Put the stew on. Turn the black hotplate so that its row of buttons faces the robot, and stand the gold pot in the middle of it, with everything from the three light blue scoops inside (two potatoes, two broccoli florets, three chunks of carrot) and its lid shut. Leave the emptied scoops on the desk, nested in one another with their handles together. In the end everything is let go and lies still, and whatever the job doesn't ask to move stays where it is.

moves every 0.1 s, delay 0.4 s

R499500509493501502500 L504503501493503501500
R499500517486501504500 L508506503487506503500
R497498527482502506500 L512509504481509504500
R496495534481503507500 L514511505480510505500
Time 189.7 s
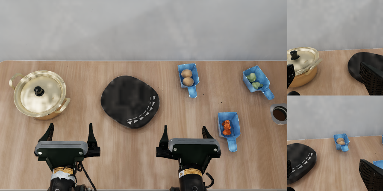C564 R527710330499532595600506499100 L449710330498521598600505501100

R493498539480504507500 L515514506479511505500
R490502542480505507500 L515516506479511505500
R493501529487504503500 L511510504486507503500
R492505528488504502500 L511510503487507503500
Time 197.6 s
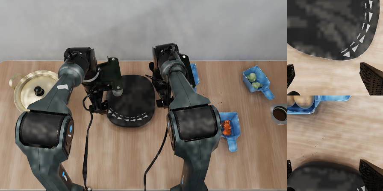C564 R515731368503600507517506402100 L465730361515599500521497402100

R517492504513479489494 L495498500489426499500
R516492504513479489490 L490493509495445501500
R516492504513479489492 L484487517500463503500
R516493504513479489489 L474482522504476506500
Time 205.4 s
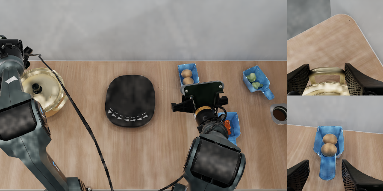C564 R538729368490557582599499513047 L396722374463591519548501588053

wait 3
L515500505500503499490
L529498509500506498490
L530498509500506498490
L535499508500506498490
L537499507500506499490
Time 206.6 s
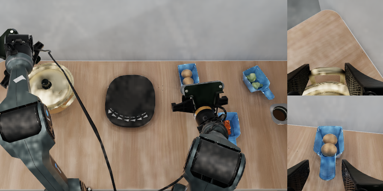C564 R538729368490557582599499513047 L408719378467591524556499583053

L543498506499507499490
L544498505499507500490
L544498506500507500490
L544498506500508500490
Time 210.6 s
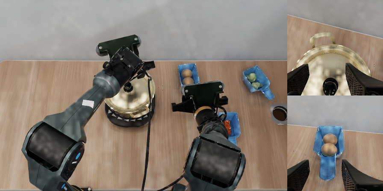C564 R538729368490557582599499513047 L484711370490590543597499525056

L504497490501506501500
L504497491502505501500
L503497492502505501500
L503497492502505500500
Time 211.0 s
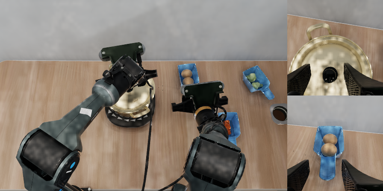C564 R538729368490557582599499513047 L486711365493589544599500516050

L503496493501505500500
L502496496501503500500
L501495498
L501495499
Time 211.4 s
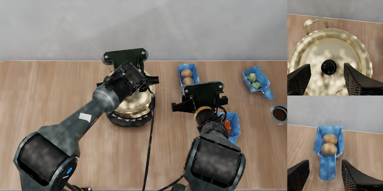C564 R538729368490557582599499513047 L487712362493589545599501512050

L500495499
L500495499
L500495499
L500496499
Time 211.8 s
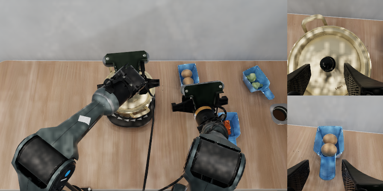C564 R538729368490557582599499513047 L487712361494589545600502509050

L500498500
hold
hold
hold
R500508506 L498509505499500498500
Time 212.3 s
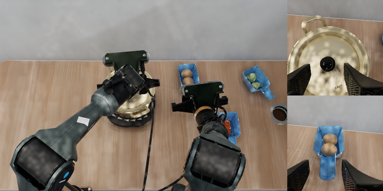C564 R538729368490557582599499513047 L488711361495589546600501509050

R501516513 L497518509498501495500
R500516513 L497521509498500495500
R500510513 L499521507498499497500
R499502510503498500500 L500515504498499499491
R499498508503498500500 L500509502499499499491
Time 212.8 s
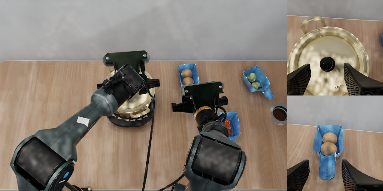C564 R538731369491558581599499512047 L487711362496589546600501507050

R499495506502498499489 L500505501499499499488
R499494505502499499489 L500504501499499499491
R499494505502499499460 L500504501499499499462
R499495504501499499463 L500504501499499499466
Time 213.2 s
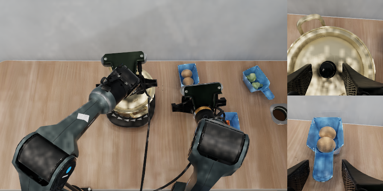C564 R538736371490558581599500512047 L487715363499589545600498506044

R499495504501499499476 L500504501499499499479
R500495504501499499476 L500504501499499499479
R500495504501499499476 L500503501499499499479
R500491504 L500498501
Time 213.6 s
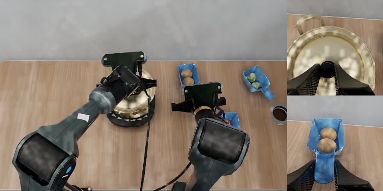C564 R538736371490558581599501512025 L487716363499589545600498506022

R499487502 L500492500
R499479501 L500479500
R498473500 L499467499
R498480500 L498472499
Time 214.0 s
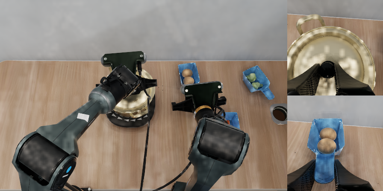C564 R539735372490558581599500512025 L487716364499589545600498506022

R499490500 L498481498
R499497500 L498489498
L498492499
L498492499
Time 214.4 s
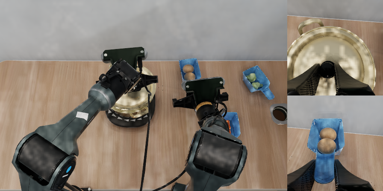C564 R539728372490557582599499512025 L487711364500590544600497507022

R500498501 L499492500
L499493500
L499495500
L499498500
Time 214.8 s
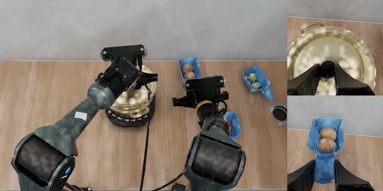C564 R539727372490558581599500512025 L487709364499590543600497507022

hold
hold
hold
R496497499502498497490 L486499495501500502490
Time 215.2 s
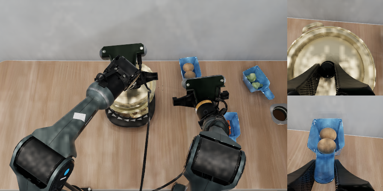C564 R539727372490557581599500512025 L487707364499590544600497507022

R493493498503495494490 L471498491
R492494498503495494490 L470500490501500503490
R491495496503495493490 L467503489501500503490
R490496494502494492490 L466506487501500503490
R489495493503493490490 L462507486
R492497494502495493490 L474505492
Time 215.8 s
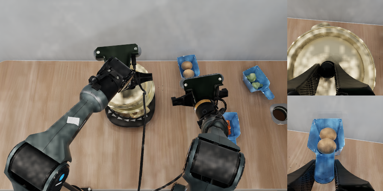C564 R537725373489555583599495516025 L482706362498589545600498508022

R492497494502495493490 L474506492501500501490
R490496493503494492490 L471507490501499500490
R487494493504493490490 L464508487
R491497494502495492490 L475507491500499500490
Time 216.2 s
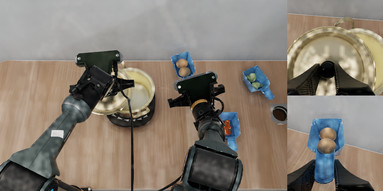C564 R533721372488552584596483524025 L468707357494589545600502509022

R492497494502495492490 L476508491500499500490
R491495493503494491490 L473510490501498500490
R488494492504492489490 L466513486501497500490
R491497494503494492490 L477510491
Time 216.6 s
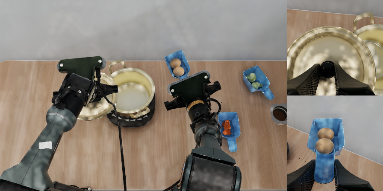C564 R530718371486549586591472530025 L457708353493589545599502511022

R492498494502494492490 L481517492
R490496493503494491490 L480525492501500499490
R488495493504493489490 L476532490501499500490
R491498494503495492490 L484523494
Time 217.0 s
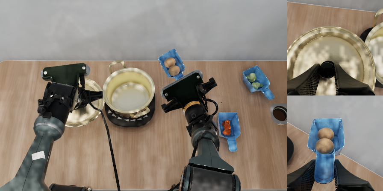C564 R527715370485547587586463535025 L448710350491589544599502515022

R492498494502495493490 L486523495
R491497493503494492490 L484528494
R489496493504492490490 L480535491502499500490
R492499494502494492490 L487527494
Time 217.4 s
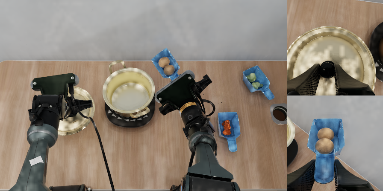C564 R523712369483544588578452540025 L441718346491590543599502516022

R489497493503493490490 L494516498
R485495492505490487490 L499508501
R482494491507487483490 L500506501
R482494491507487482490 L501506500
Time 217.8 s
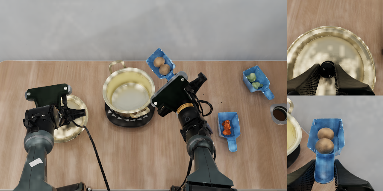C564 R520710368480542589570443543025 L435726343490589545599502517022

R483497490507487482490 L501506500
R483499490506487482490 L501505500
R485503491505487482490 L501503500
R485506492505487481490
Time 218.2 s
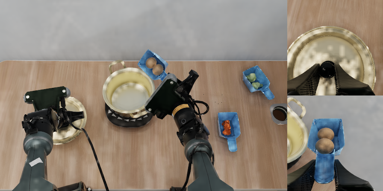C564 R515706366475539589554430546025 L434727343490588546599502517022

R487510492505487480490
R488512492505486480490
R490512493506487481490
R490511494507487482490
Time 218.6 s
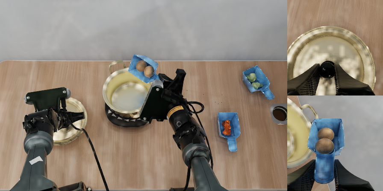C564 R509704364469537588531417546025 L434729343491589545599502517022

R489510495508486482490
R490508495508486483490
R491506495509487484490
R491506495510486484490
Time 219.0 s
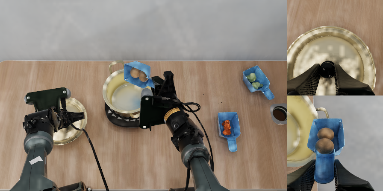C564 R505706362464538585500409541025 L434729343491589545599502517022

R493506495511487484490
R494506495512487484490
R494506494512487484490
R494506494512487485490
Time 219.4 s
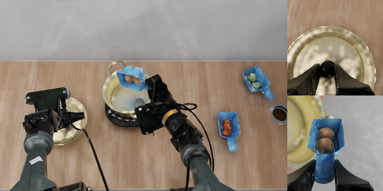C564 R502707361459537583478407530025 L434729343491589545599502517022

R494505493512487485490
R494505493513487485490
R494505493513487486490
R495505492513488486490
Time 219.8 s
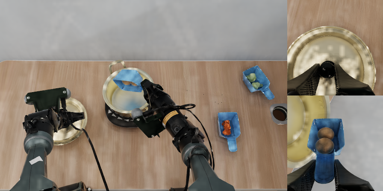C564 R500706360453533582458410511025 L434729343491589545599502517022

R495504492514488487490
R495505492514488487490
R496505494508491491490
R498506495503495496490
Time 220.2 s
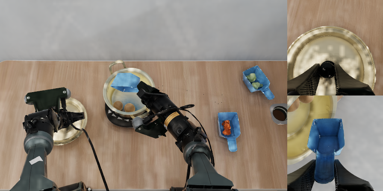C564 R498706359445528579441421487025 L434729343491589545599502517022

R500506497
R501505498
R501506498
R501506499
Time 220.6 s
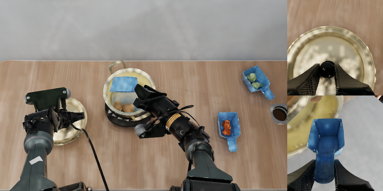C564 R496705357440525576434431471025 L434729343491589545599502517022

R501505498
R501504499
R500502499
hold
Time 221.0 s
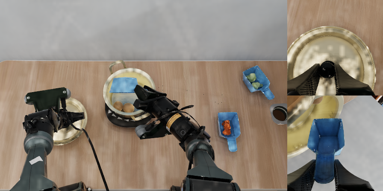C564 R496706357439525575434431470025 L434729343491589545598502517022

hold
hold
hold
R502499501499502503490
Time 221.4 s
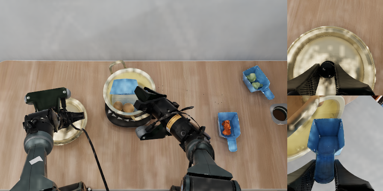C564 R496707357439526575435430471025 L434729343491589545598502517022

R504499502497504507490
R506499503496505510490
R508499504494506512490
R509498505494507514490
R510499505493508515490
R511499506493509517490
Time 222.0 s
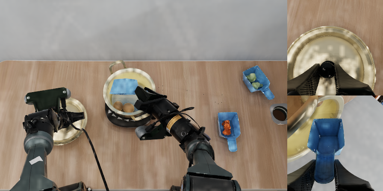C564 R497707357440525576436428473025 L434729343491589545598502517022

R513499506492509518490
R514499506492510520490
R514498506491510521490
R515499506491510521490
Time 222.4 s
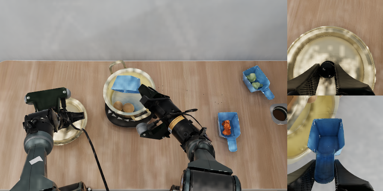C564 R499707358442521579446418482025 L434729343491589545598502517022

R515499507491510522490
R516500507491510522490
R516500507491510522490
R517501506491510521490
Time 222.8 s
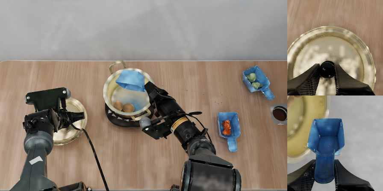C564 R504707360448516584466406497025 L434729343491589545598502517022

R517502506491510521490
R518503506490510521490
R518504506490510522490
R518505506489510522490
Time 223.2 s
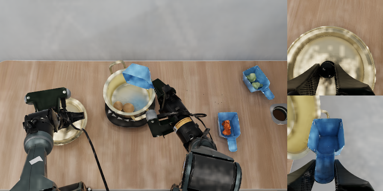C564 R508707362453514587486401508025 L434729343491589545598502517022

R518506506489510521490
R519508505489510521490
R520510506488510520490
R520512506488510520490
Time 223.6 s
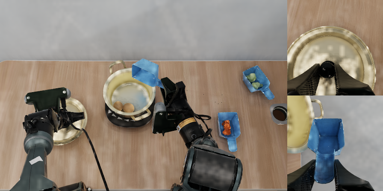C564 R513708364460513591510402519025 L434729343491589545598502517022

R521512506487510519490
R521512507488510519490
R522511507488510519490
R520511507488509519490
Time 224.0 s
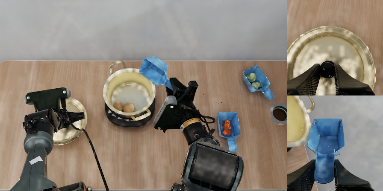C564 R519710365467516593535410528025 L434729343491589545598502517022

R520511507488509518490
R519513506488508518490
R519513505487509518490
R519513504487509518490
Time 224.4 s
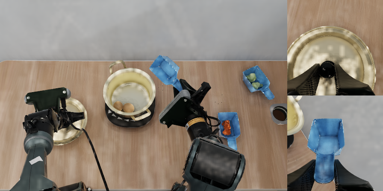C564 R526714366475522594557425533025 L434729343491589545598502517022

R519513504487509518490
R518513504488509518490
R518514504488509517490
R518514503488510517490
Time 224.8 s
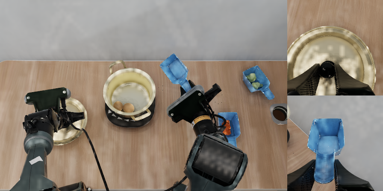C564 R533719368480531593577447535025 L434729343491589545598502517022

R518514503488510517490
R517514503489509515490
R515514503490508514490
R514513503491507512490
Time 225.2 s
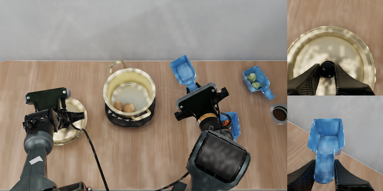C564 R537723368482539590589466532025 L434729343491589545598502517022

R512512502492507510490
R511512502493506508490
R510513502494505507490
R508514502496503504490
